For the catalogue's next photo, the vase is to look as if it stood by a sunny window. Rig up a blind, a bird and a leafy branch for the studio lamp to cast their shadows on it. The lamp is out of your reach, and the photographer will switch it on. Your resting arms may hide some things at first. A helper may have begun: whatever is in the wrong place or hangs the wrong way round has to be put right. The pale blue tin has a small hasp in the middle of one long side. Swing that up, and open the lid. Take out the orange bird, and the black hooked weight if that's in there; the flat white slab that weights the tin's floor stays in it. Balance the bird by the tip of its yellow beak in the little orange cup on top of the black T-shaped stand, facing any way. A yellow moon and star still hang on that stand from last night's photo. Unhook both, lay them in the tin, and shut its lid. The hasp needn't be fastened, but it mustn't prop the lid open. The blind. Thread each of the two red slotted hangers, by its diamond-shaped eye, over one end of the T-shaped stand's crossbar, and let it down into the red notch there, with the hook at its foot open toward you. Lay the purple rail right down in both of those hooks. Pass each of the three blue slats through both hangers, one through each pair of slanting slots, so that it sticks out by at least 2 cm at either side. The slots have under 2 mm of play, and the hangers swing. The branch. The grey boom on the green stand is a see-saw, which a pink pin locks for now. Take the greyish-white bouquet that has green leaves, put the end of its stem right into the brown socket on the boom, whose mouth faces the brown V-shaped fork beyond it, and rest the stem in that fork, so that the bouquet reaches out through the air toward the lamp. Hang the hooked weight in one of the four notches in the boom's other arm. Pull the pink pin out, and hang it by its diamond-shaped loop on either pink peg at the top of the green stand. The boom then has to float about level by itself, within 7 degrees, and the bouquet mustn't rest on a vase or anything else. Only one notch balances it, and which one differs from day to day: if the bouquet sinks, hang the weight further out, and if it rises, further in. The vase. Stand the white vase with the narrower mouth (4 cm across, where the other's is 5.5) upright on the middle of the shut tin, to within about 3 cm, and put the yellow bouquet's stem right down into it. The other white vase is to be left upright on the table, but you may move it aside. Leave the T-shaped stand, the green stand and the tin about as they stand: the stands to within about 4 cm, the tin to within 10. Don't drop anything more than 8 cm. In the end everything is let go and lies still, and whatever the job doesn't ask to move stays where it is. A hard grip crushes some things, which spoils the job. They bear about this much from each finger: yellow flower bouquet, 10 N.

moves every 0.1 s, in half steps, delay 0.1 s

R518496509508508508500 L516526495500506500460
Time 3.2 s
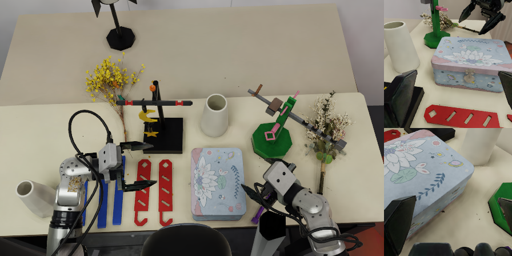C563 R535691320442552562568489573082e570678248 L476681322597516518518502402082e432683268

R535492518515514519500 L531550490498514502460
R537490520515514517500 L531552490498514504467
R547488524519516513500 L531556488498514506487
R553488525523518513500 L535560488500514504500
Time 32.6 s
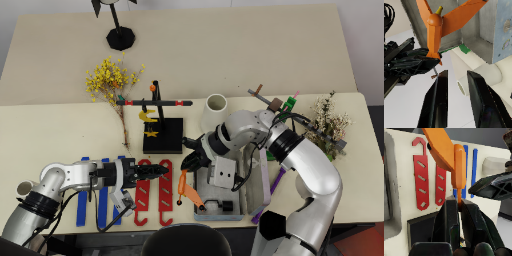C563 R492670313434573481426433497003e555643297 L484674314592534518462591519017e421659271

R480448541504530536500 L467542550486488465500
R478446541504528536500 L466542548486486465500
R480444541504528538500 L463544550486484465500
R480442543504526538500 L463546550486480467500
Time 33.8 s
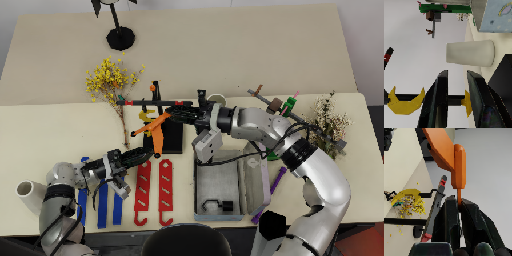C563 R484644335405514527489401514003e559648294 L474688331594499534501600499017e432672280

R501440550516530533500e488520507
R509444553519534527500
R513452551519536519500
R512466537513528511500
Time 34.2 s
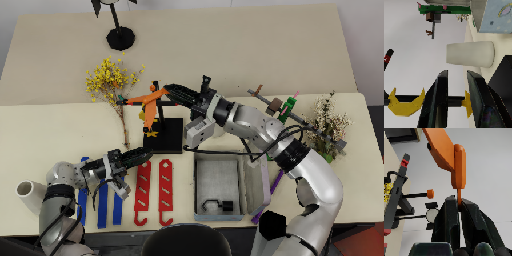C563 R484636344411495544509401506003e557650295 L474688331594499533501600499017e431672280

R512478531512526501500
R515482527510524495500
R513484525510522493500 Le496490502
R511490519508518492500 Le496490502
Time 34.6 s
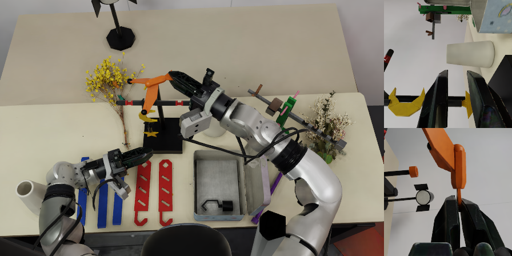C563 R487633350419492558510400499003e557650296 L474687331594500533501600499017e431672280

R509496512504514490500
R508500508503512486500
R508502506501510484500
R506504506501510484500
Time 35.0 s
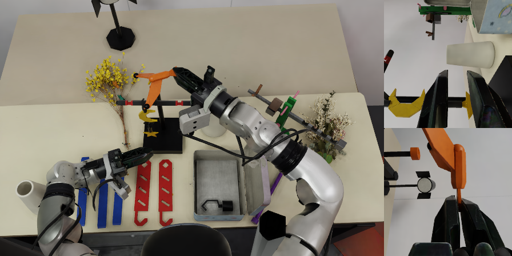C563 R489634353424497565503400499003e557649296 L474687331594500533501600499017e431671280

R506502504501508486500
R504496502502506492500
R502492500504502496500
R500490500
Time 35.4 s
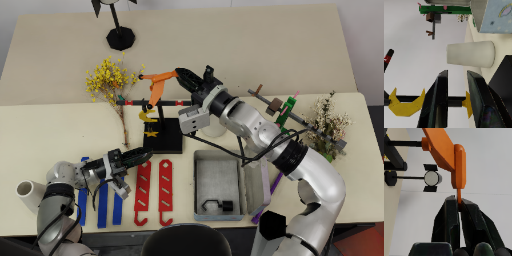C563 R489636353427504568496400501003e557647296 L474687331594499533501600499017e431671280

R498488498
R498488498
R500488500
R502490500
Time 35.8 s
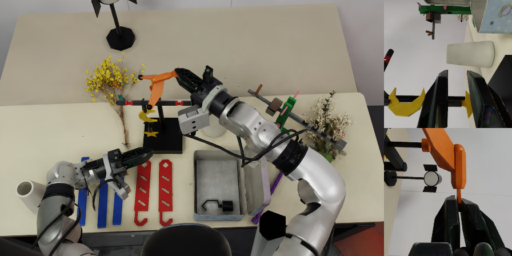C563 R489636353426504568495400500003e557647296 L474688331594499533501600499017e431671280

R500492500
R500494500
R500496500
hold
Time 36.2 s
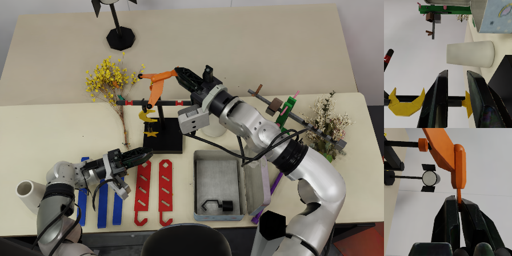C563 R489635353426503568495400499003e557647296 L474688331594499533501600499017e431671280

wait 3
R500506500
R500512500
R500518500
R500524502
R500526500
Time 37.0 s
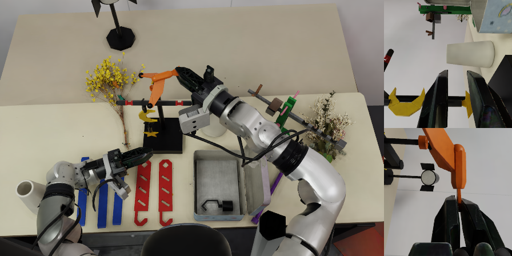C563 R490636354427502568496400498003e557648295 L474688331594499533501600499017e431670280

R498524500
R498516498
R498512498
R500512498
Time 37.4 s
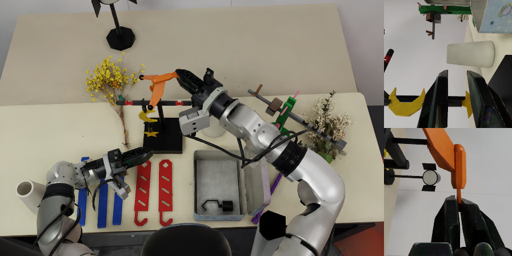C563 R490637354427502568496400498003e558648295 L474687331594499533501600499017e431670280

R500510500
R500510500498500498526
R500508500498500500526
R500506500500500500516
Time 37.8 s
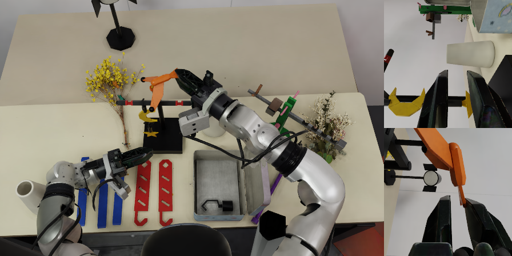C563 R489638353426502568495400498019e558649295 L474687331594499533501600499017e431670280

hold
hold
hold
hold
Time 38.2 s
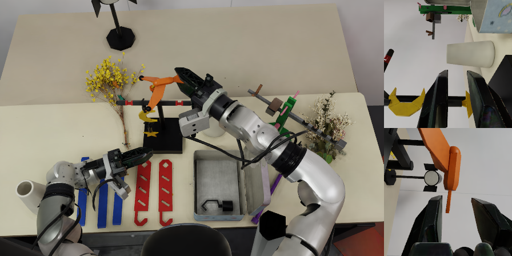C563 R489639353426502568495400498028e558649295 L474687331594499533501600499017e431670280

hold
hold
hold
hold
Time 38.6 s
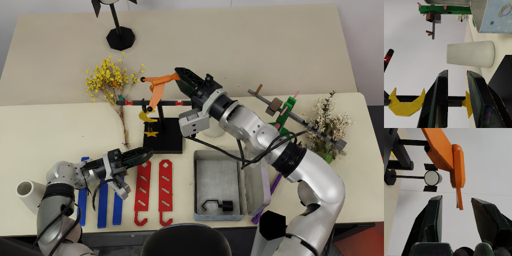C563 R489639353426502568495400498028e558649295 L474687331594499533501600499017e431670280

hold
hold
hold
hold
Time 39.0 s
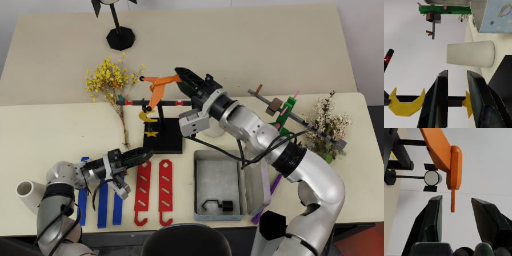C563 R489639353426502568495400498028e558649295 L474687331594499533501600499017e431670280

hold
hold
hold
hold
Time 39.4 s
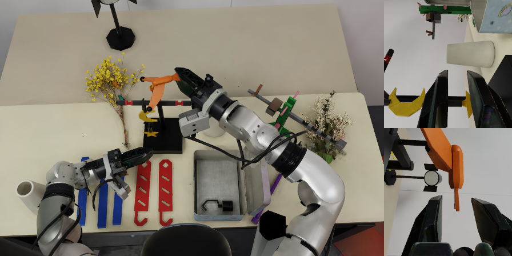C563 R489639353426502568495400498028e558649295 L474687331594499533501600499017e431671280

hold
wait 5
R517500485 L530502496496502510500
R532500470 L561502489489502519500
R538496462 L571490490489502519500
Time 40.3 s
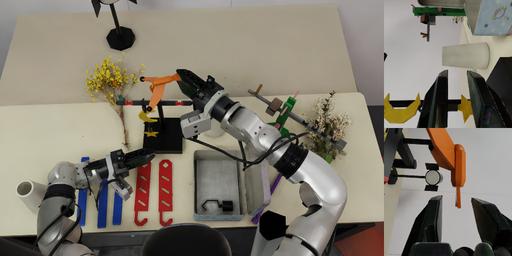C563 R491640352427503568494400498028e560649294 L477689330594506532495600497017e431671280

R542494456498492508500 L562484493485498515500
R552500453493484514500 L552490497479496515500
R552502453493480516500 L546500494475494513500
R554500455493480518515 L538502494473494511500
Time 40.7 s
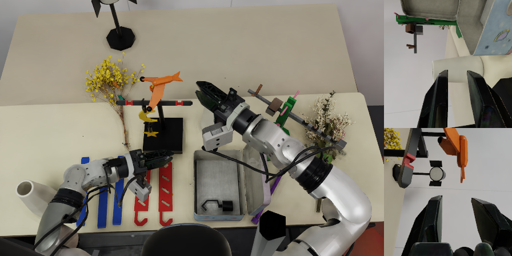C563 R502642346425503566497400500028e568648286 L488689328593520531483598487017e429673277

R560502461493482520515 L532502494473494511500
R570504465491484522508 L530504494473494511500
R547498474493488518500 L522500497482494507500
R549498476495492516500 L518500497482494507500
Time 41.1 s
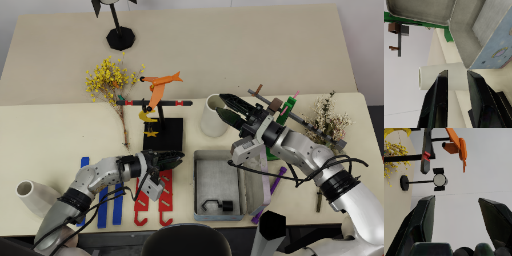C563 R512645339419499558505400506043e574647277 L493689327590532530477593472017e429672277

R561502477493494516500 L520502495478496509500
R577510476491496518500 L524502493473494511500
R555500483495496516500 L518502495480496507500
R553504483495500516500 L518504493480496507500
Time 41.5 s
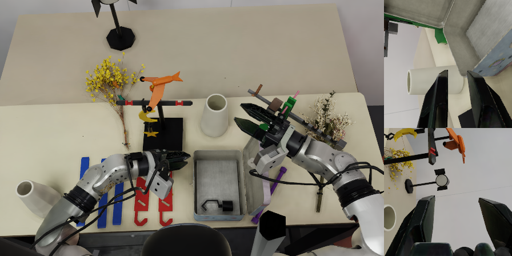C563 R523647335417496555512401510043e576646272 L496690327587541528472587459017e430671279

R563512481493504518500 L518504493478496509500
R575524478489506517500 L523504489476494509500
R555514483493504512500 L516502493482496507500
R549524480489504511500 L514504493482496507500
